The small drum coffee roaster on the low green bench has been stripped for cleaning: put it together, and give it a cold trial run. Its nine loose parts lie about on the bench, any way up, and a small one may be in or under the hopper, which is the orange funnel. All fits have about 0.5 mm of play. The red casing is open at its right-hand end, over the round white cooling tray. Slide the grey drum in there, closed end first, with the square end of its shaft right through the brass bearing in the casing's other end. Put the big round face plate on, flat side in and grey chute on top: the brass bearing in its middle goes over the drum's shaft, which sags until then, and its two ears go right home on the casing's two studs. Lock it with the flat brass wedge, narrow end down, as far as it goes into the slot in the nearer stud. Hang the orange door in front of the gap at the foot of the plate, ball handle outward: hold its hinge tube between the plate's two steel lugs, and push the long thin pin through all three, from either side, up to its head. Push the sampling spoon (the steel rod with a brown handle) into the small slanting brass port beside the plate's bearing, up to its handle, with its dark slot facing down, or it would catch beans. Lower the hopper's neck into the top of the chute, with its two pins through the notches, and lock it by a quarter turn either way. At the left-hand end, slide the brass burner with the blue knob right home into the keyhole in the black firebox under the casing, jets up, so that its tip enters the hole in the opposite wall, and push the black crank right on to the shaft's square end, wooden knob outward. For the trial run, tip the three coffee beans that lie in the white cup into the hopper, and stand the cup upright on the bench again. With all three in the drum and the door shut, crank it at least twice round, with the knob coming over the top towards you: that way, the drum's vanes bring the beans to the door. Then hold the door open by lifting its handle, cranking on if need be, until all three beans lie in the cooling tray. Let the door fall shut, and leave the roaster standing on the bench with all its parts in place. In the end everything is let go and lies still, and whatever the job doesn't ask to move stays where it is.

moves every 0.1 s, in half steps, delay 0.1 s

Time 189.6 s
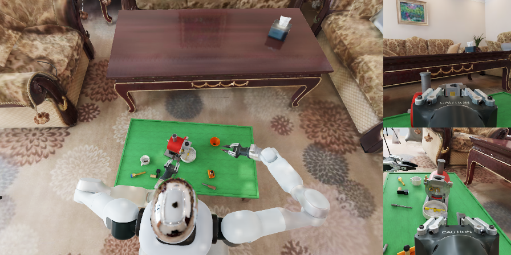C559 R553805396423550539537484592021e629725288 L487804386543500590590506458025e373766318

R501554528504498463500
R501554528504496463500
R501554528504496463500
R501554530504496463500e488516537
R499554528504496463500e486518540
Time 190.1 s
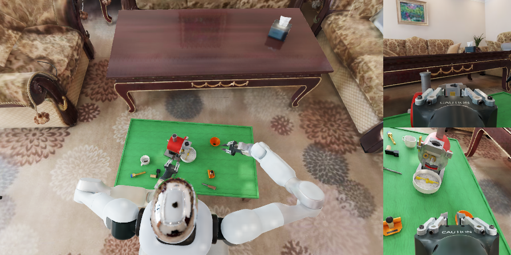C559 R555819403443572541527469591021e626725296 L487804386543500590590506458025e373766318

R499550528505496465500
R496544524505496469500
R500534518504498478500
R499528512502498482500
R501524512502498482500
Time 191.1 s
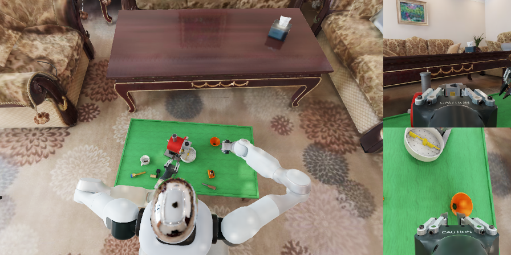C559 R557835412473586544510457590021e620728311 L487804386543500590590506457025e373766318

R501516508501498490500
R503510506501500494500
R502506504
hold
hold
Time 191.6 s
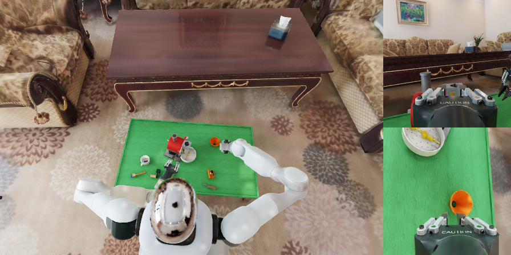C559 R557837413477587544507456590021e619729314 L487804386543500590590506457025e373766318

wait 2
R489522509
R478540518
R481530510
R487526511
R487526515500500498500
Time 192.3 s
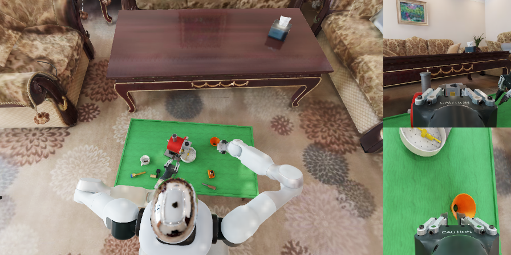C559 R554842416477587544507456590021e616732318 L487804386543500590590506457025e373766318

R483530514
R491524513
R495522511
R495516509
R496510504
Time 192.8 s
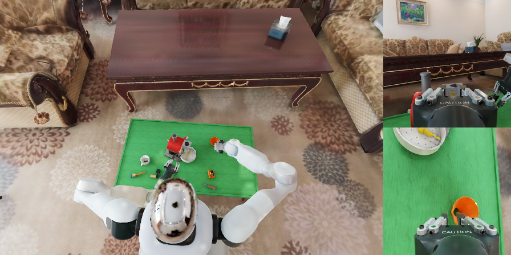C559 R551848419478587544507456590021e612735322 L487804386543500590590506458025e373766318

R498508504
R497510506
R495512509
R497514508
R498508504
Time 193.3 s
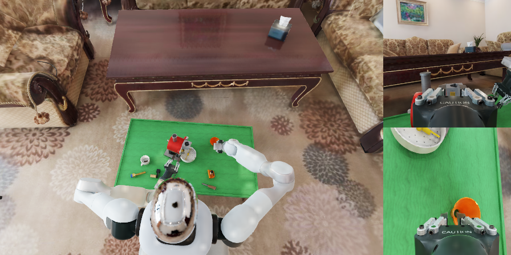C559 R550851420478587544507456590021e610736324 L487804386543500590590506458025e373766318

hold
hold
hold
R498498502500500502488
R496496502500500502488
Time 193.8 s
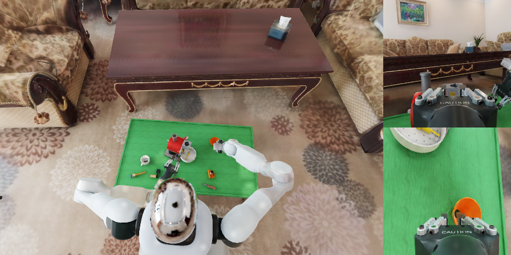C559 R550852421478587544507456590019e610737324 L487804386543499590590506458025e373766318

R498496502500500500482
R498496502500500500489
hold
hold
hold
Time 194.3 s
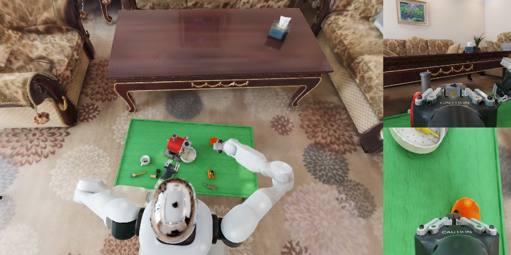C559 R550851421478587544507456590004e610736324 L487804386543499590590506458025e373765318

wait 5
R500474500 L486510521496502500500
R500448500 L470520543492506503500
R498436504 L455526557489508507500
R494440501502498502497 L455530555487508507500
R494450497 L459526548489508507500
R487444493500494500497 L477530508489508507500
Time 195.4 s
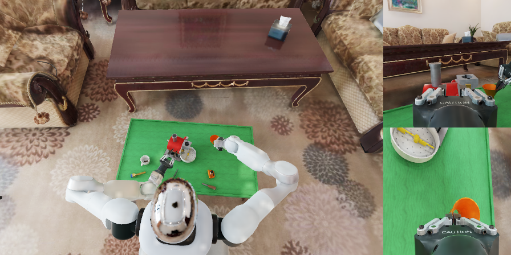C559 R549840420477587544506457590004e613731322 L480810396548510587587505451025e367756317

R477434490500490500497 L491534471485508508500e481484476
R473426493502488500497 L505544445481512508500e483488474
R471432489502486500497e511484487 L508530443486508505500
R462438484502484500497e509488489 L516522442490506503500
R456440482502484502497 L521522434490506503500
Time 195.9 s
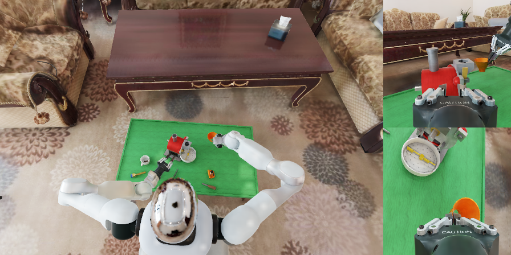C559 R543824417473587541498457590004e615725320 L479817388554523581583505444025e363752313

R471460489502488500497 L512514459494504503500
R471460489502486500497 L509510469494502501500
R462458482500482500497 L507510473
R452448479502480500497 L509512467496502502500
R467464489502486500497 L508510477
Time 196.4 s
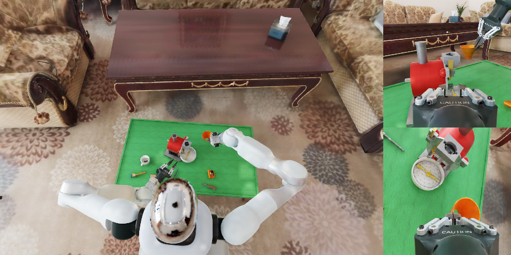C559 R533813413467587537486457589004e615721320 L482820379555527579581504442025e363753312

R465464487502486502497 L503504490
R460458482500482500497 L502504496e497504490
R448444479502478500497 L502504496
R465460489502486500497e496496504
R469464487502488500497e496500504
